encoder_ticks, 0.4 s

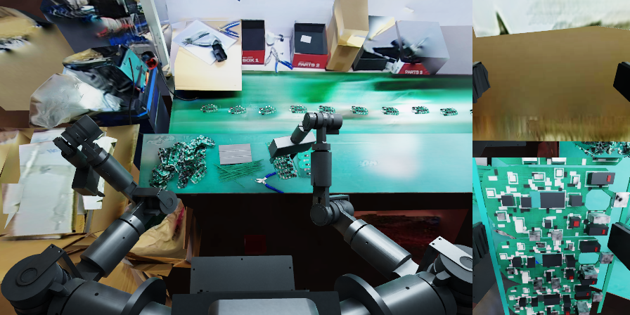R joints 148 -102 -67 -62 -25 115 -12, 545 -169 113, -1 17 -99, 26 -95 -17, 88. L joints 25 98 -115 -100 68 144 -39, 418 530 201, 0 0 -100, 100 -4 0, 96. Camera 16 39 1266, 42 -1 -91, -2 -100 0
3728,890,1280,1339,1763,3353,1910,88,2335,3168,735,907,2817,3682,1601,96

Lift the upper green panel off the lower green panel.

3732,886,1248,1319,1856,3395,1849,77,2335,3168,735,907,2817,3682,1601,96
